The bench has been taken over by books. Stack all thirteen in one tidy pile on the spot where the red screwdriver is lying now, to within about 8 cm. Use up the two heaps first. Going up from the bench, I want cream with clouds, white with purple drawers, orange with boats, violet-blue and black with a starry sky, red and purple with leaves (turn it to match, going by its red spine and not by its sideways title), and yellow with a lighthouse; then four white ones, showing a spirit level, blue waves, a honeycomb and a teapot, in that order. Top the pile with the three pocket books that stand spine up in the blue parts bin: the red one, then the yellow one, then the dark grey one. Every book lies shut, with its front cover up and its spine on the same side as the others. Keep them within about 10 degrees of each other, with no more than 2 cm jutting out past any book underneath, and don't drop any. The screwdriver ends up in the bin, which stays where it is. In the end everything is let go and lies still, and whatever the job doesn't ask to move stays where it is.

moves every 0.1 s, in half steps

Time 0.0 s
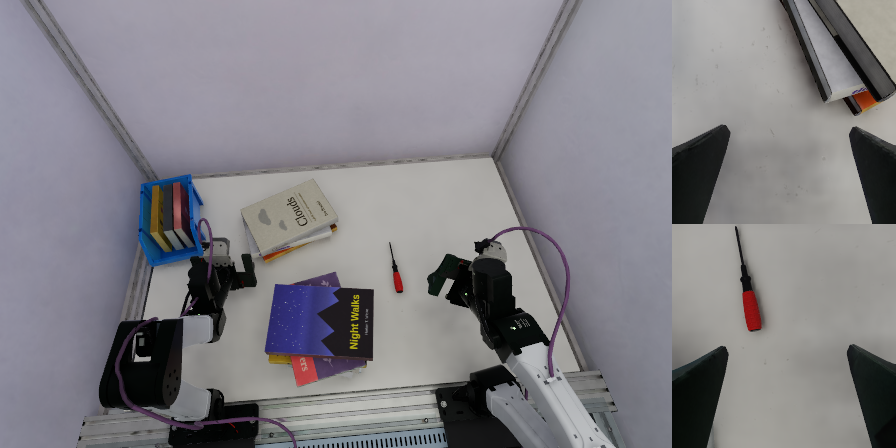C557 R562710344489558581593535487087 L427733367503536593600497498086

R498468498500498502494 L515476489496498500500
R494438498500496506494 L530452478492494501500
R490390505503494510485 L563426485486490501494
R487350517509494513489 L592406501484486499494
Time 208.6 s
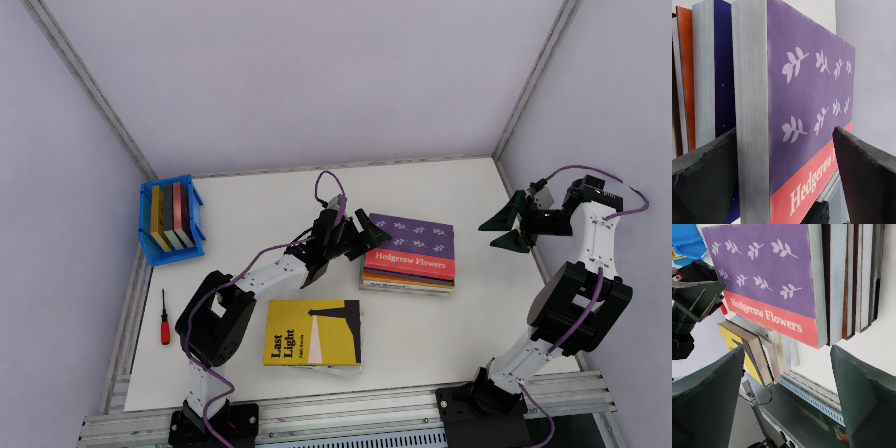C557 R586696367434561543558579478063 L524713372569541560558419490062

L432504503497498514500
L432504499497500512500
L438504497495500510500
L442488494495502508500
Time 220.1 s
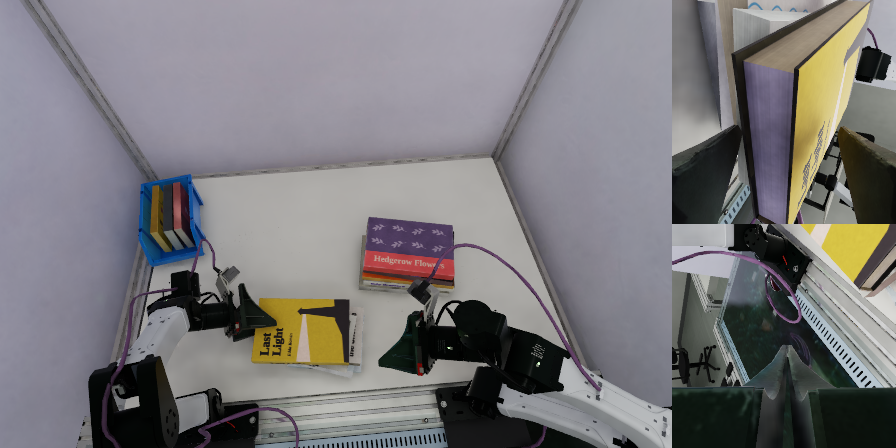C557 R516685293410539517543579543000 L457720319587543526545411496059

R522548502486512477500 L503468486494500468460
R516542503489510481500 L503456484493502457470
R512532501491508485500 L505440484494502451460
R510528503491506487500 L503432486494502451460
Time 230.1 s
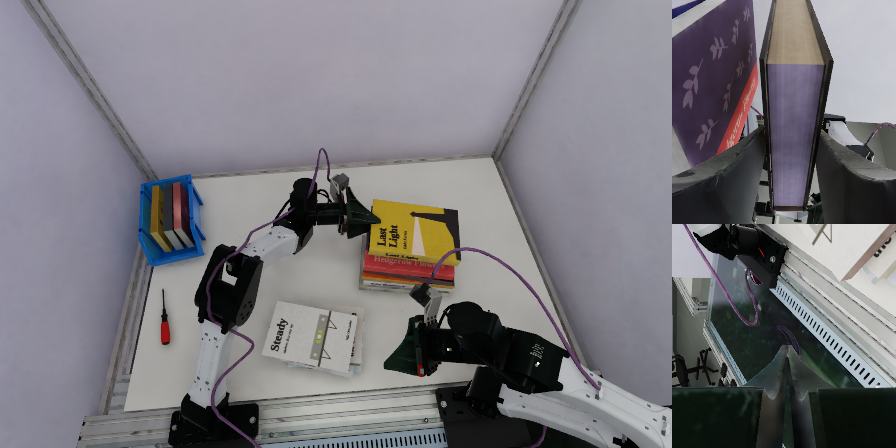C557 R519690293415548519552577537000 L523699376599509509510400497032

L500508498
L500512500
L500512500
L500522496
L500534494496502500490
L500542494
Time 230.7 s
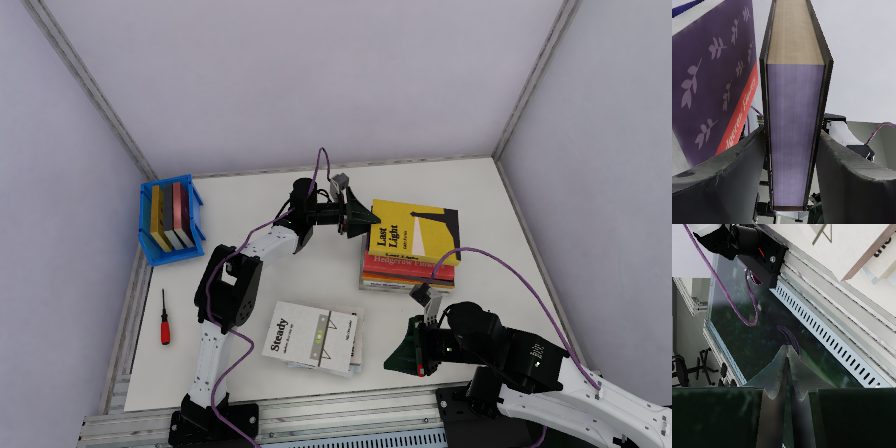C557 R519690293415548519552577537000 L523699376599509509510401497032

L498552496
L498558496
L500564498
L500562498494502502490
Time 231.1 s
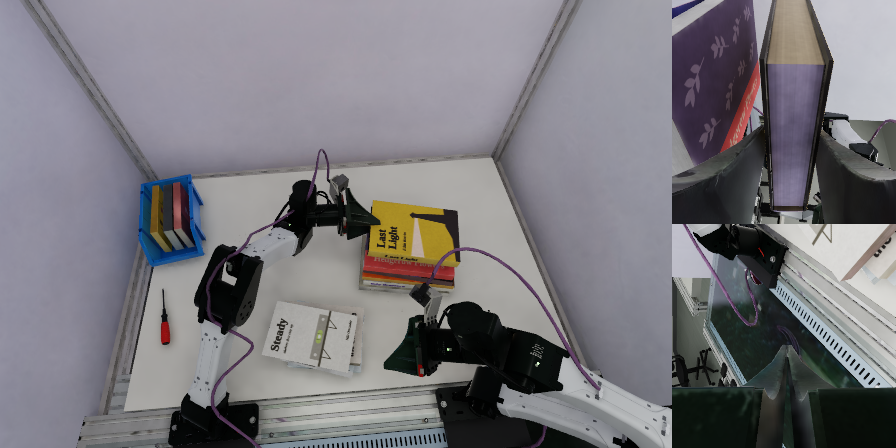C557 R519690293415548519552577537000 L522700375599508509509401495032

L502562498492502503490
L500562500490502503523
L500562498490502503523
L500562500490502503522
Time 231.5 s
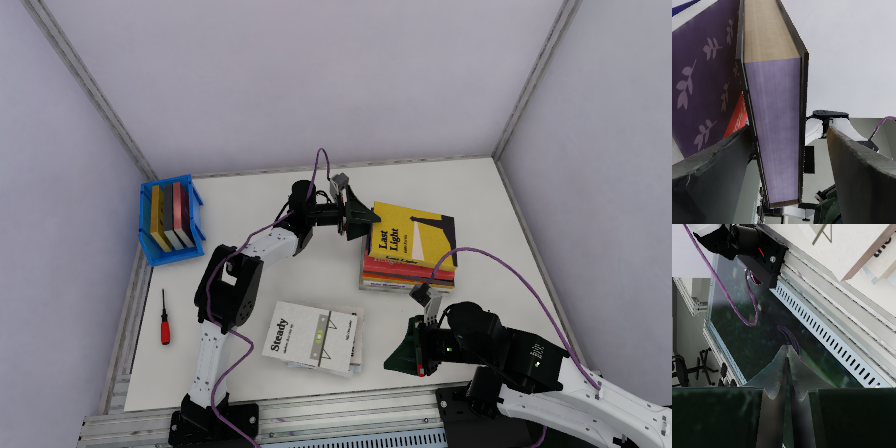C557 R519690293415548519552577537000 L522699375599506509507401492054

L502570500488502505500
L502570500485502507500
L500568500485500507500
L500552498487500507500
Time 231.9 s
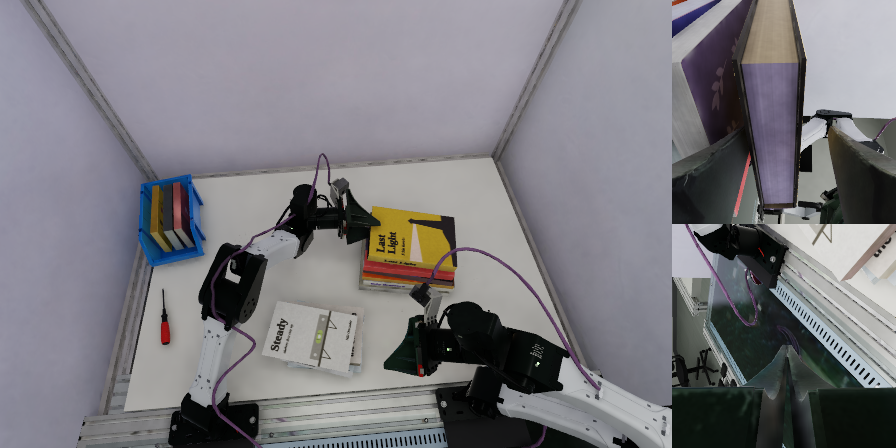C557 R519690293415548519552577537000 L522706375599508508508400496054

L502526496495498518516
L506500500502498528516
L508502499505498540512
L510512499504496550500
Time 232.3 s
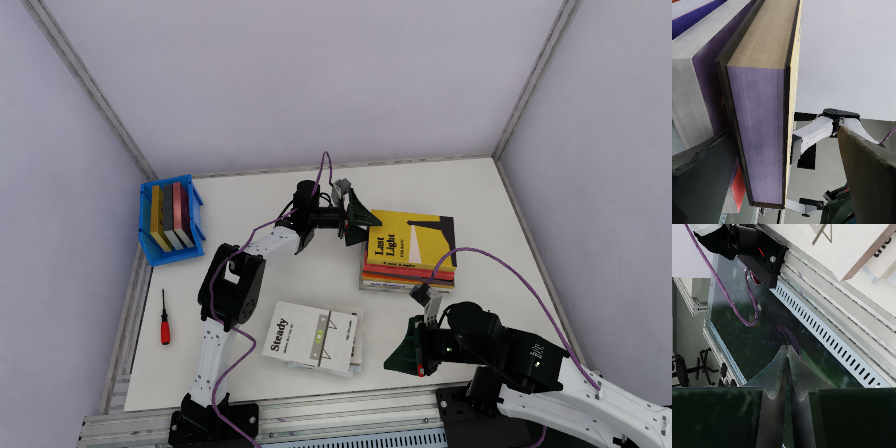C557 R519690293415548519552577537000 L523706375599516506516401497069

L508512497506494555500
L504510496508492557500
L502508494510494557500
L501506492510494559500
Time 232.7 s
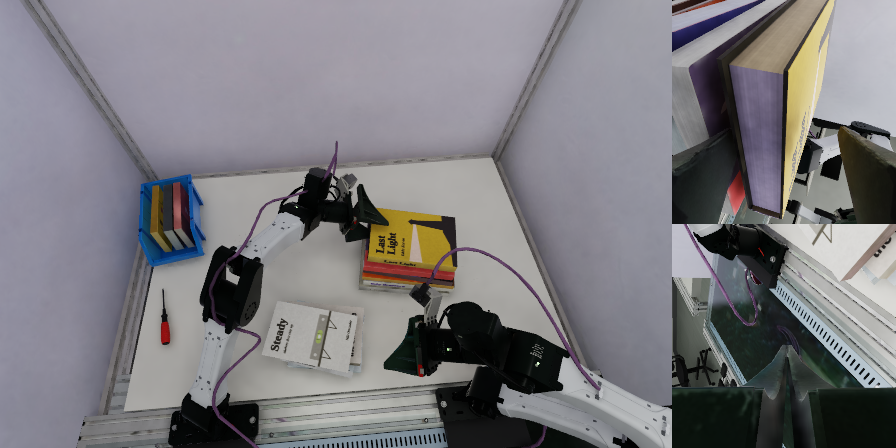C557 R519690293415548519552577537000 L525706376593537509537407494069

L497504490508496559500
L495506490506500557500
L481516491501500544500
L465526489498500534500
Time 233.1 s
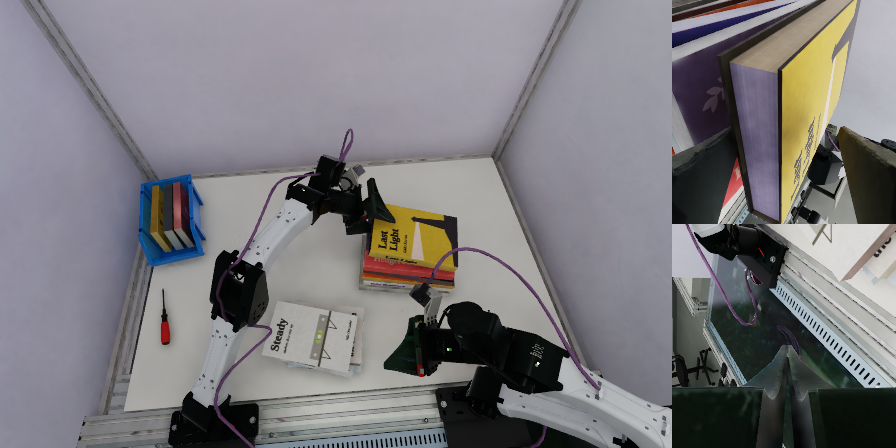C557 R519690293415548519552577537000 L527704377583554512555417490070

L451526486494500524500
L450512492497502514500
L450502496499502508500
L448498496500502506500
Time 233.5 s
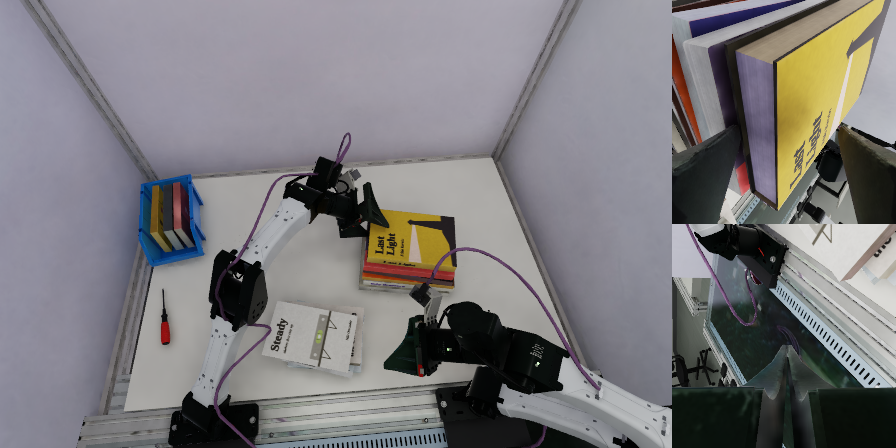C557 R519690293415548519552577537000 L523707376580559511559420491070

L448480494500502506500
L446466494499502508500
L444450492499500508500
L447434490500502506500
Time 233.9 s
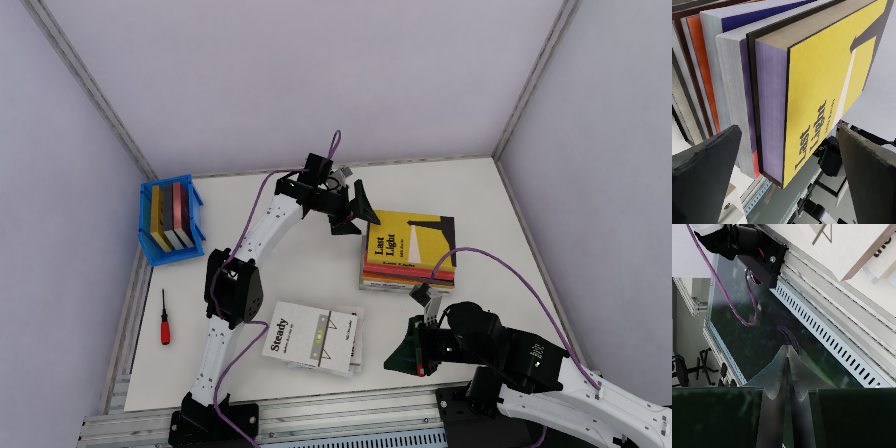C557 R519690293415548519552577537000 L517706378580559511560421492070

L463442483
L476454476500504504500
L484472473498504504500
L486478473498504504500
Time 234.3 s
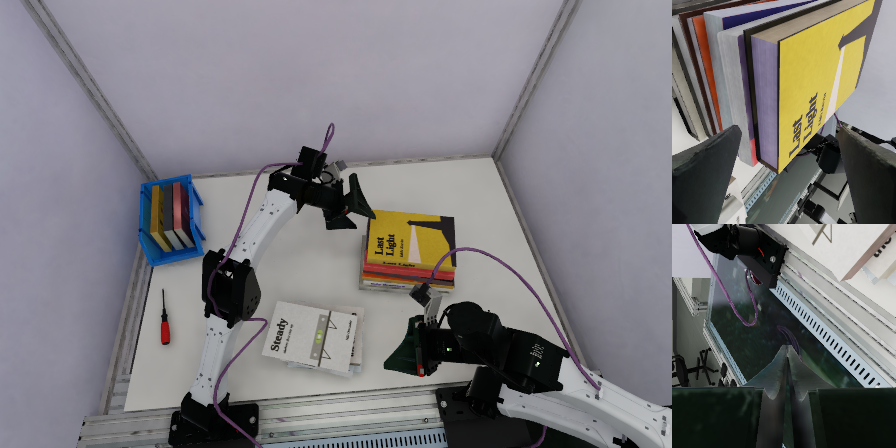C557 R519690293415548519552577537000 L515702379579559513561421492070

L486476475498504504500
L486476475498504504500
L488478477
L491482483
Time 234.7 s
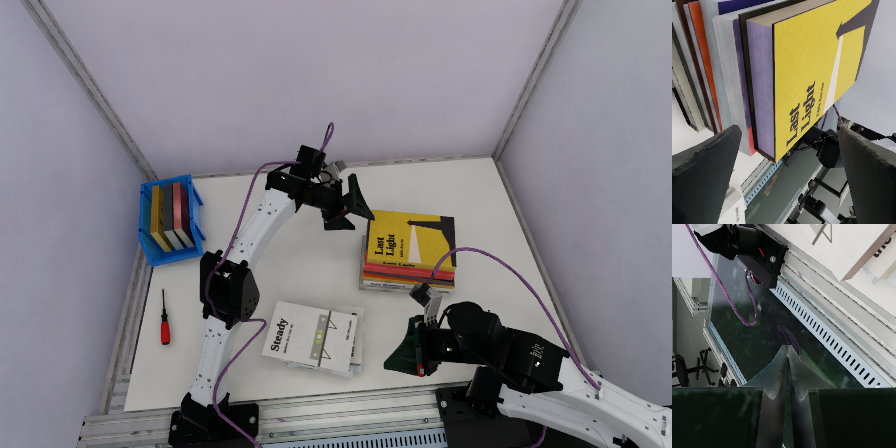C557 R519690293415548519552577537000 L513700377579560511561422491070

L495490490
L498500496
L500504500
hold
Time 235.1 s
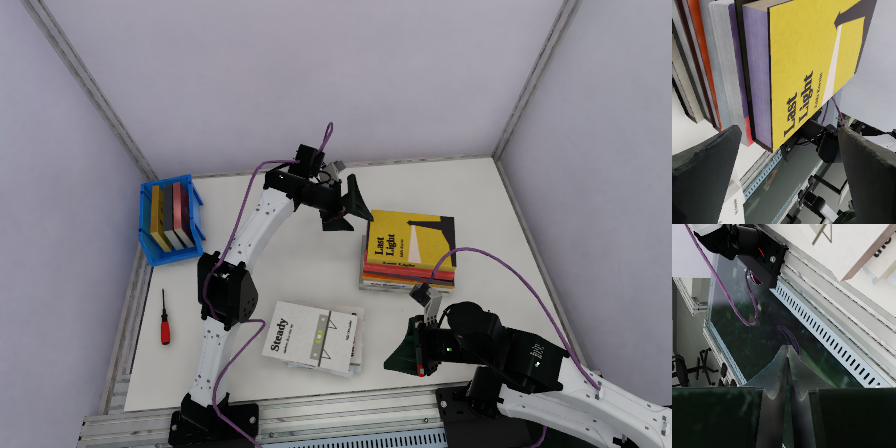C557 R519690293415548519552577537000 L513699376578561510562422491070

L502502504
L502502504
L502502504
L502502504
L502502502
L502504502
L502504502
L502504502
R497518512508510497500 L479496486502500498500
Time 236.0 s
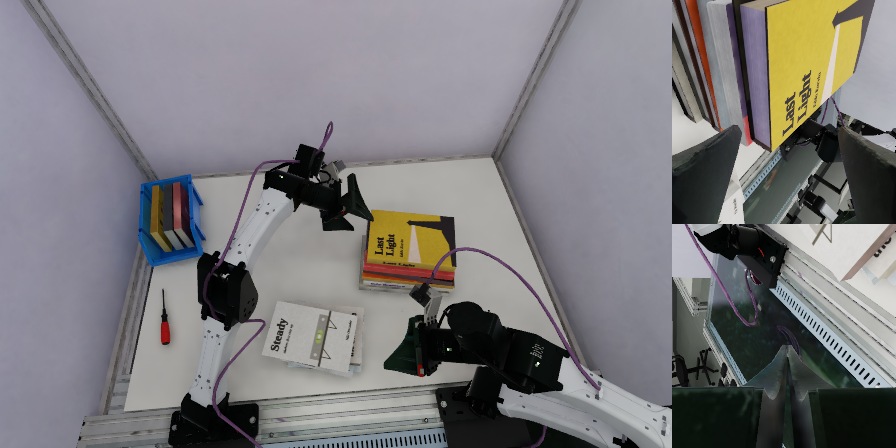C557 R519691293415548519552577537000 L513699376579561510562422491070

R496536524518518495500 L456488469502502496500
R496540526518520495500 L450486464
R494546534518524495500 L439472459508504495500
R487542545520528497500 L435470457513504493500
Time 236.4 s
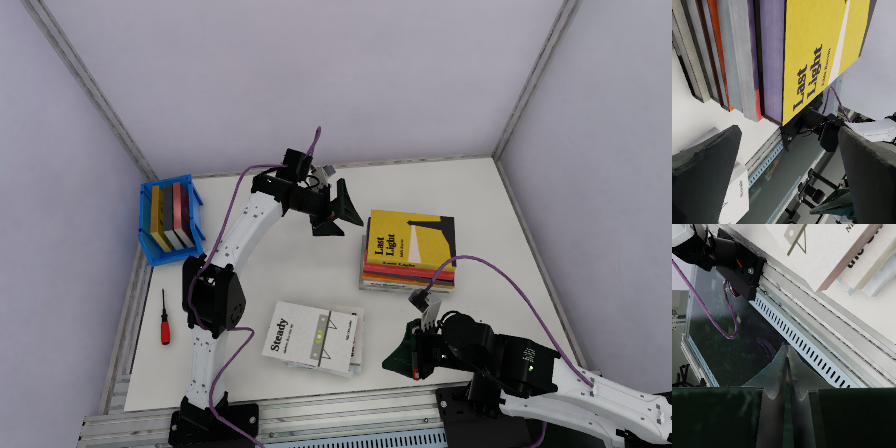C557 R518698295418550528557571540000 L505698371579560510561421491070

R483548547520530497500 L428484443510506497500
R485534539516526499500 L447492456508506497500
R485530541516528499500 L445496460508506499500
R483530543518530501500 L441504458506504498500
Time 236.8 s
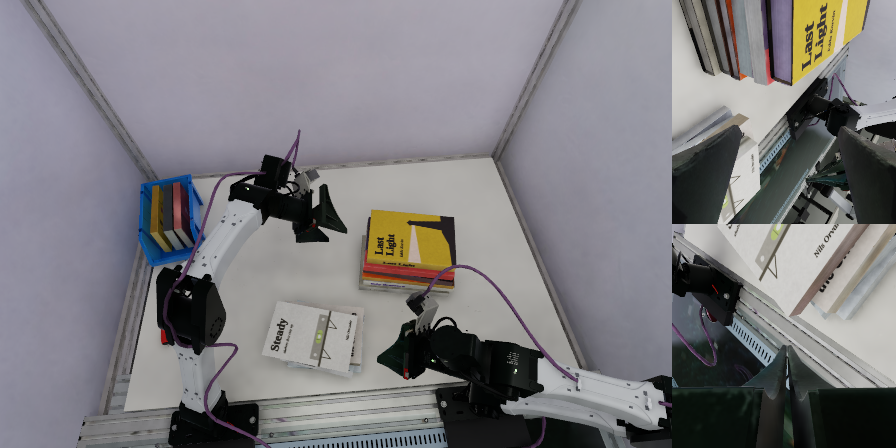C557 R517705300423549540563566541000 L496695364580559511560421488070

R481544543520530499500 L426512446
R487534535514526499500 L439506457
R487528537516528501500 L437504459504502498495
R487520537518528503500 L435510451502502500495
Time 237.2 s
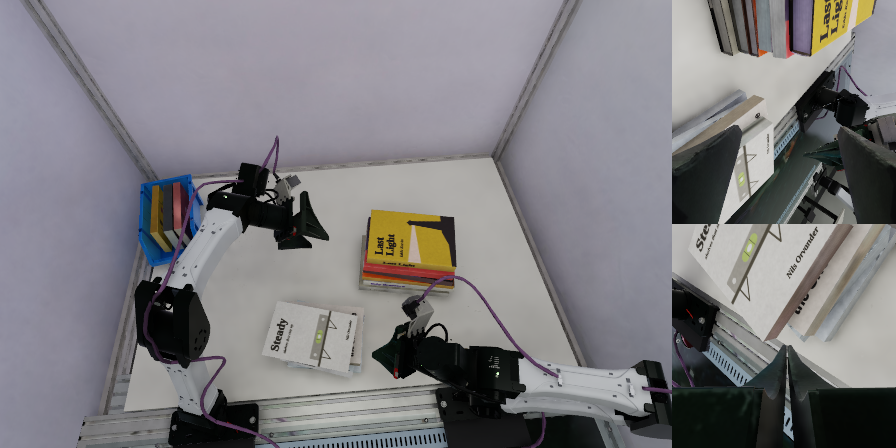C557 R515712303429548551569560540000 L485695360580558514559421486068

R487532537520530501500 L424524440498500500500
R492526531516526501500 L442518450
R494516532518526503500 L439520451496498498500
R494508532520528507500 L438526447496500498500
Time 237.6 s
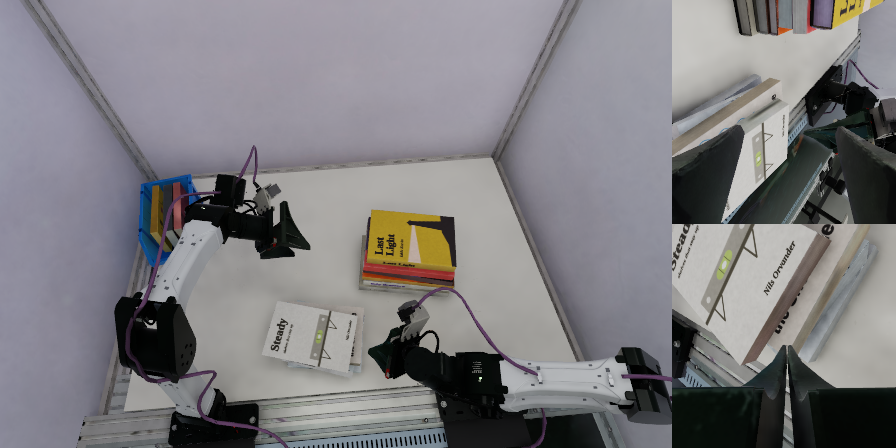C557 R514717307435545561574555538000 L475696354580557517559421486066

R494512532522530508500 L428536439494498496500
R496512526516526505500 L444528450494498496500
R496510524516526503500 L444530448494498494500
R494506524516526503500 L446534444495498492500
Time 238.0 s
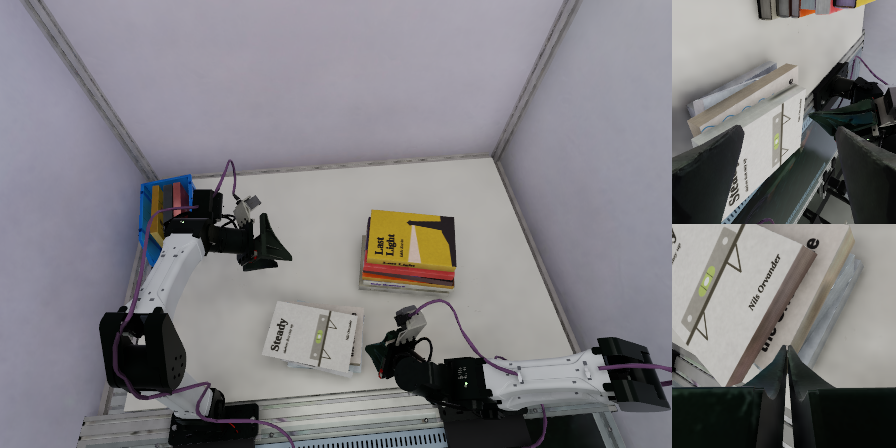C557 R512721309441541570578551536000 L465699349580556521559420487066

R492510522516526501500 L439544433495498492500
R497508518514522501500 L450536444495498492500
R499504516508518503500 L454536445495498490500
R497492512506512506500 L458542439495498488500
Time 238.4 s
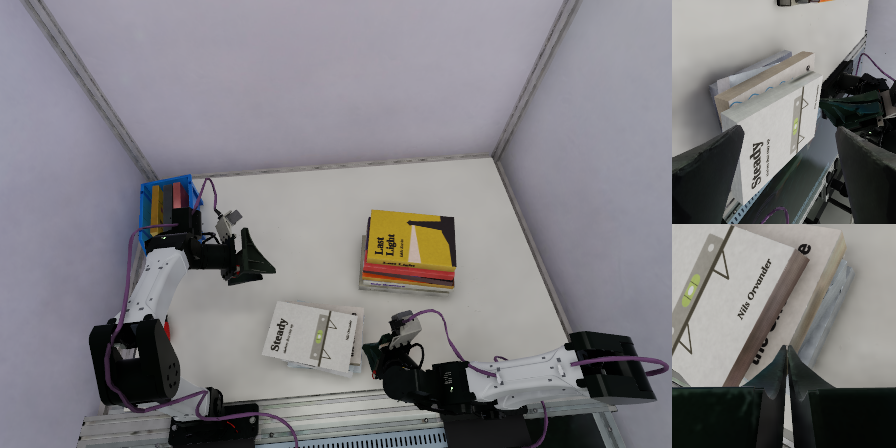C557 R511724311447539576582546534000 L455704344581553525557419489066

R493486512503510510500 L451552428493498485500
R495492508504508506500 L460540439493498487500
R493494508502508502500 L466540439497498486500
R493494510502508502500 L473546434497500482500
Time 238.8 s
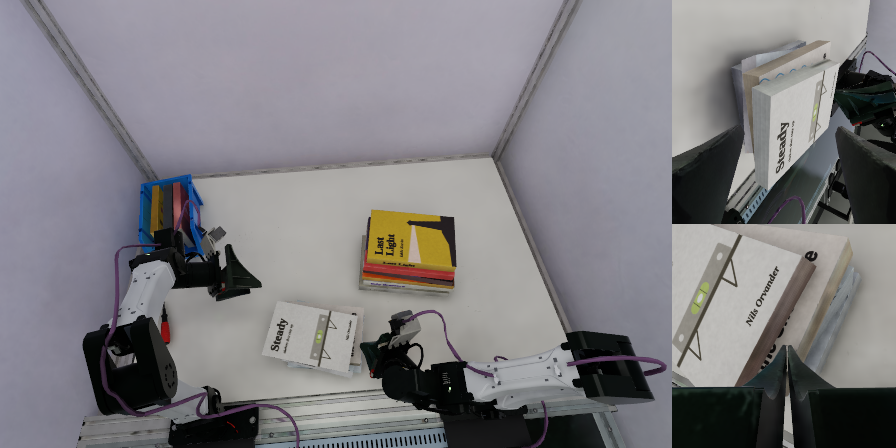C557 R510723311447537576581548533000 L447711338582550529554417490066

R491494509502506502500 L469558424496498478500
R489488509502506504500 L476544438495498482500
R487486509502506504500 L497552438495498480500
R485486507502506504500 L515562435496498478500
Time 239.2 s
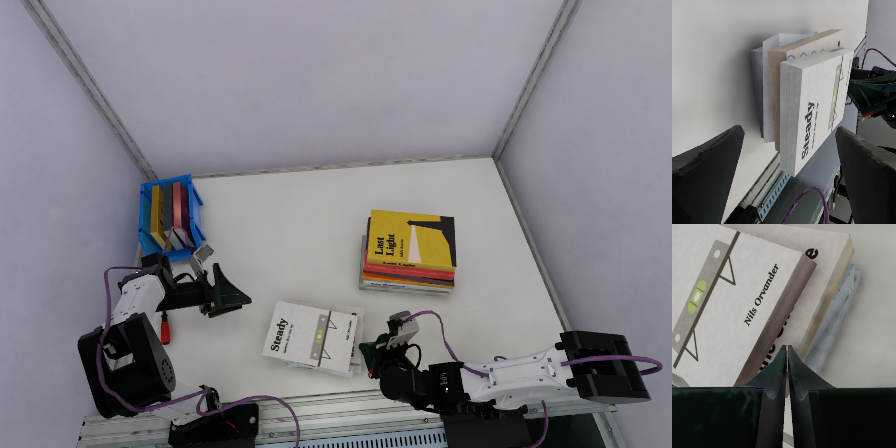C557 R509724311447537576582547533000 L442718330583545533550414489066

R483486507502506504500 L521574427494496473500
R479484509502506504500 L514554449495496480500
R477482510502506504500 L508530473499498486500
R473482510502506506500 L509508487501500490500
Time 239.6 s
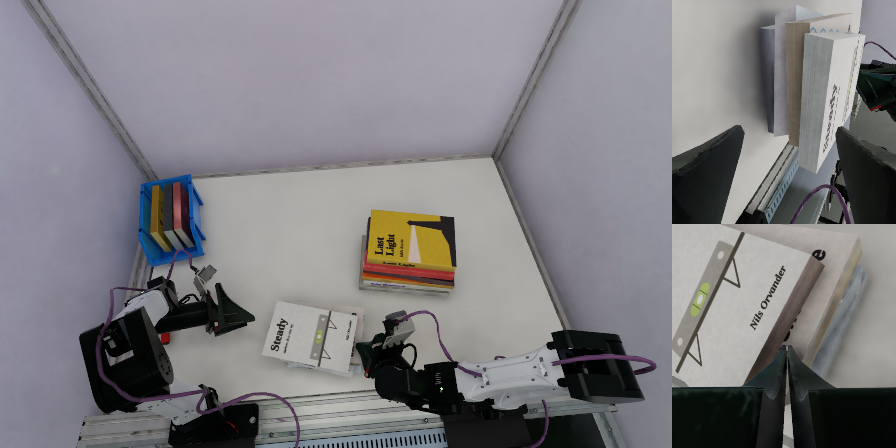C557 R507724311448538577582547533000 L442726324585540534545411490066

R471482510502504506500 L511504487497500490500
R469484508502504506500 L513504483493500489500
R469482508502502506500 L513504481491500489500
R463480507501502508500 L513504483489500489500
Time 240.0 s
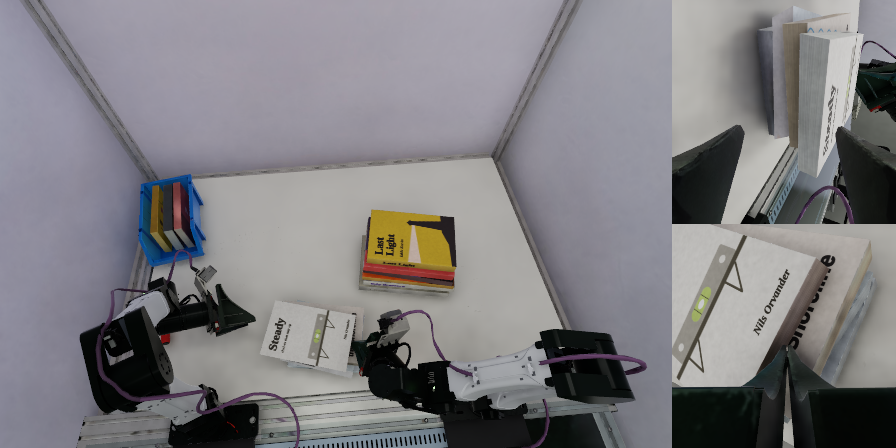C557 R505725312449537577582547532000 L443726324586538534544411489066

R463480507499502508500 L509502487490500493500
R460478505499500510500 L507500490492500495500
R460478503499500510500 L502498494
R460478503499498510500 L502496496
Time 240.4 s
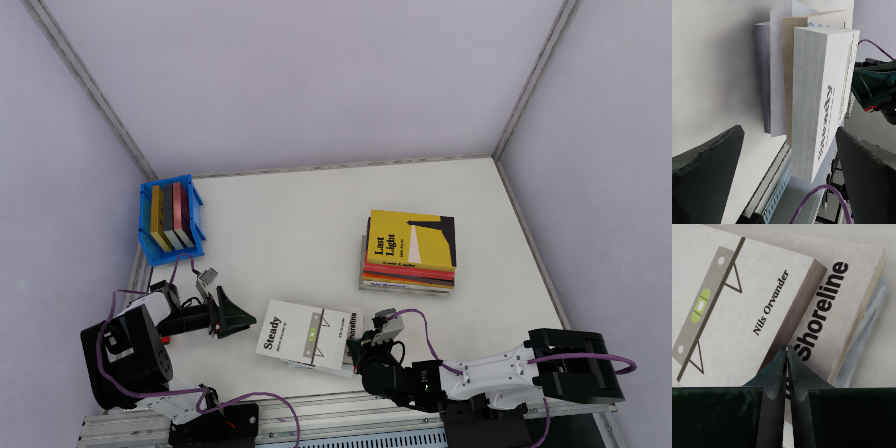C557 R502725313449537578583547531000 L444726323587537534542410491066

R458478503499498510500 L500498496
R456478503499498510500 L500498498
R456478501499498512500
R462478499499498512500
